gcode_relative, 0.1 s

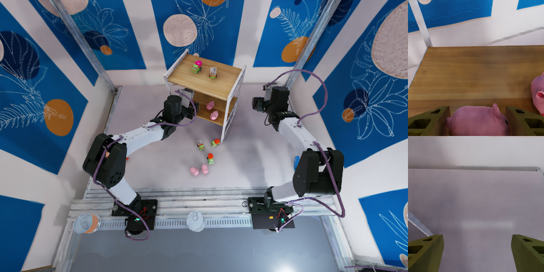R 456 -306 212, 86 1 -51, 1 -100 0, 57. L 453 44 212, 84 -43 -34, -45 -89 0, 45. Camera -110 -12 850, 50 0 -87, -2 -100 -1

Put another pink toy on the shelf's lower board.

T1 G91 G1 X0.0 Y0.0 Z0.0 A0.0 B0.0 C0.0 S57.1
T2 G91 G1 X8.7 Y-4.3 Z2.0 A-0.4 B-0.2 C0.0 S27.0
